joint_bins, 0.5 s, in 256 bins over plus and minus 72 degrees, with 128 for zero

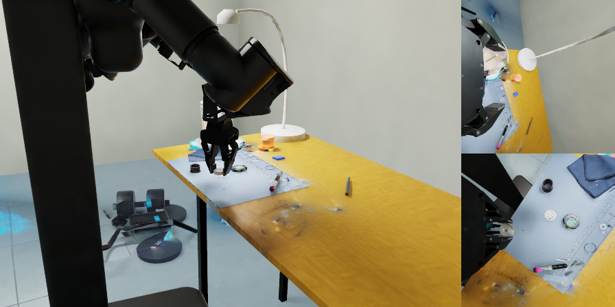R joints -38 -37 76 -110 -124 63 -77, 231 -85 71, 0 0 -100, 69 -73 0, 31. L joints 27 14 13 -160 30 80 10, 356 237 246, 80 -9 -60, -13 -99 -2, 107. Camera -104 -1106 490, 32 89 -33, 94 -34 0

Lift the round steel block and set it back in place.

128 117 123 126 130 129 135 48 121 130 112 127 127 145 141 138
